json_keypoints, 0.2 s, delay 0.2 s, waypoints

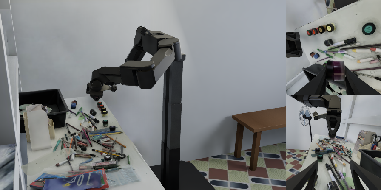R 497 -40 139, 18 97 15, 96 -20 17, 59. L 526 144 167, -5 -56 -83, 24 80 -55, 29. Base. Camera 838 1851 806, -30 -89 -34, -95 32 0
{"right": {"points": [476.1, -156.9, 120.9, 459.6, -32.1, 131.9, 535.3, -48.1, 145.4]}, "left": {"points": [531.7, 211.0, 266.1, 531.5, 163.9, 153.0, 519.6, 124.7, 180.0]}, "base": [0.0, 0.0, 0.000]}

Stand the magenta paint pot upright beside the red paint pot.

{"right": {"points": [497.3, -129.0, 125.1, 467.3, -8.4, 148.9, 547.1, -15.1, 148.4]}, "left": {"points": [532.5, 196.1, 262.5, 526.5, 126.4, 163.0, 524.2, 98.9, 190.0]}}
